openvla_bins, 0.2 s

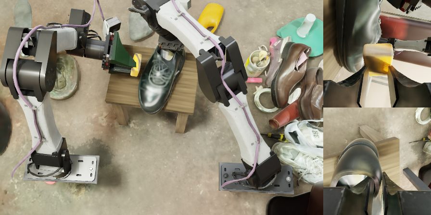R 57 -177 1063, 39 9 92, 90 17 -40, 13. L -85 -122 1006, 97 14 19, 23 -37 -90, 30. Camera 1292, 0 -30 -95

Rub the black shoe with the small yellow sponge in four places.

128 128 128 128 128 128 0 125 149 124 128 123 120 52
